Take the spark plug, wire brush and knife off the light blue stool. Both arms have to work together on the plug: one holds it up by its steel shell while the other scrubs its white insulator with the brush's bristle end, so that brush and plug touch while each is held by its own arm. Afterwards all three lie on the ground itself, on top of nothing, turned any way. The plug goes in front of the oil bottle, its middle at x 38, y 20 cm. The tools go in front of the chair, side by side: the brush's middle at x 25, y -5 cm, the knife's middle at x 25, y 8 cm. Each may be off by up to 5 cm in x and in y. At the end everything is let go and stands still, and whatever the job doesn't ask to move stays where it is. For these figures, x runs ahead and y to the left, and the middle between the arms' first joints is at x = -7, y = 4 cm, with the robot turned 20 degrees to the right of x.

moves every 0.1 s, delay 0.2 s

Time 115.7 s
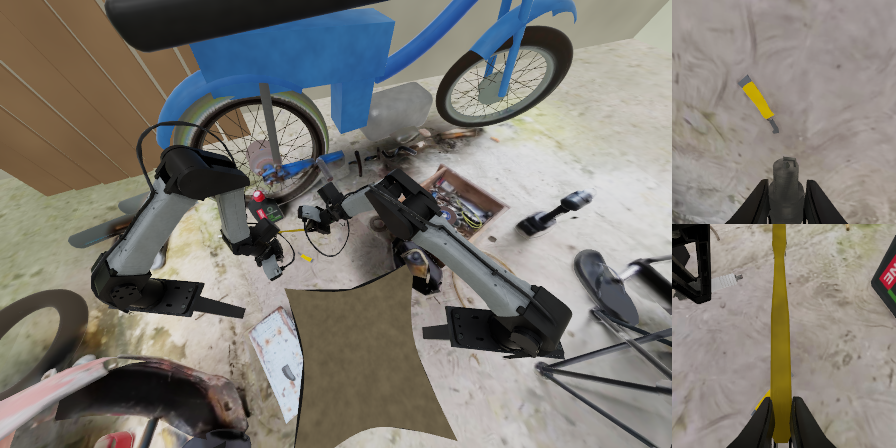C561 R463676343423563489487501599010 L437689319522597512414525456019

L519483518502501493490
L517483517502501493490
L518483517502501493490
L517483516502501493490
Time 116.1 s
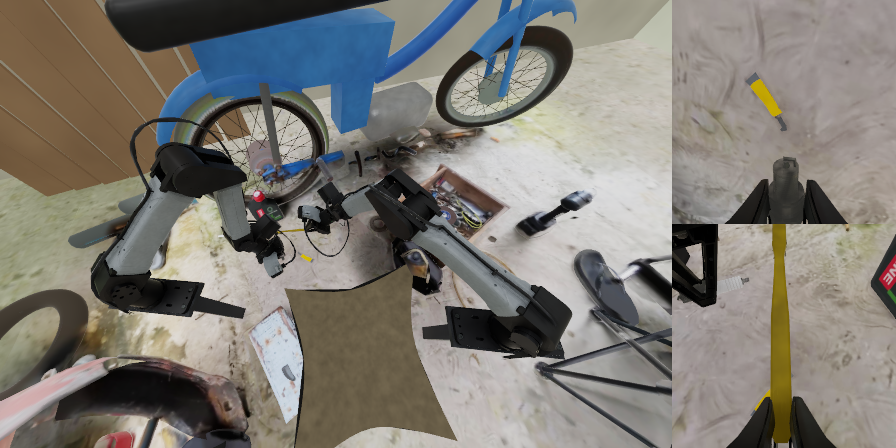C561 R463676343423563490487501599010 L439688321524596512413526457019

L516484514502501493490
L515485512502500494490
L513487510501500495490
L513487510501500495490
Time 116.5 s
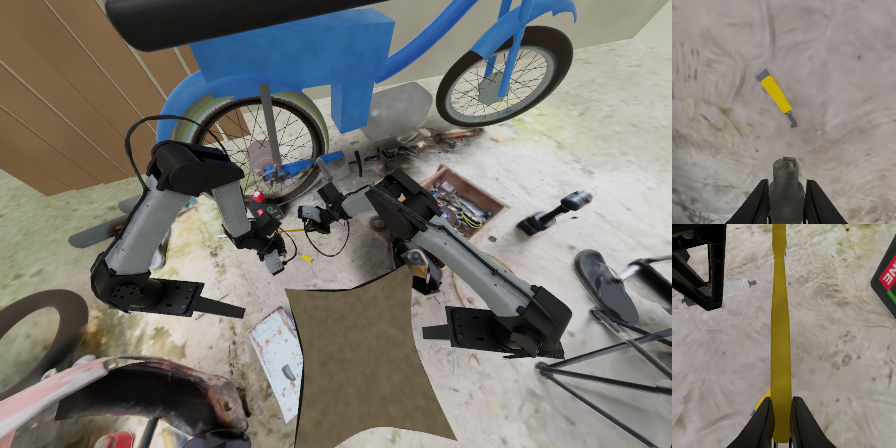C561 R463676343423563490487501599010 L440687323525596512413528458019

L513487510502500494490
L513486510502500494490
L510489508501500495490
L506493505
